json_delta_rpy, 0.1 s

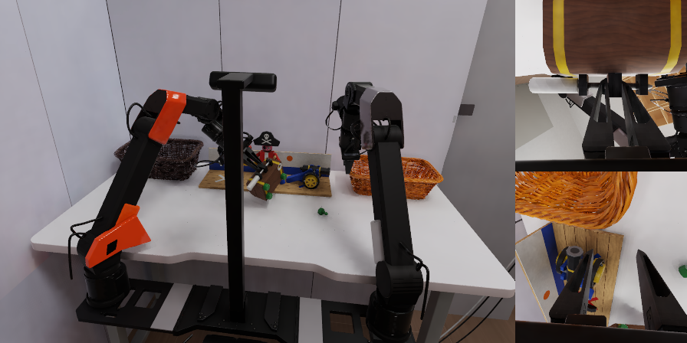R 416 -263 117, 27 -4 -96, -96 -4 -27, 41. L 345 7 134, -11 -80 -60, 79 -43 43, 12. Camera -556 -117 520, 90 13 -41, 14 -99 1

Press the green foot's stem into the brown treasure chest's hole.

{"right": {"position": {"x": -5.8, "y": 7.1, "z": -2.0}, "rotation": {"roll": 0.8, "pitch": 1.1, "yaw": -3.5}, "grip": 0.45}, "left": {"grip": 0.00}}
